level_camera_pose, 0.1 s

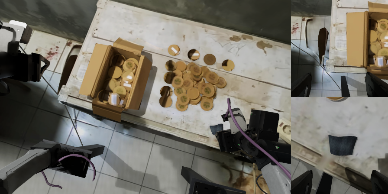R 294 699 11, -6 98 21, 97 1 23, 68. L -311 476 205, 12 88 47, 97 0 -24, 65. Camera 787, -1 98 21, 100 1 0
R573675253494598521597501523068 L422619301512588547597500476065

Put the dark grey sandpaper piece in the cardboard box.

R574677254494598521597501523069
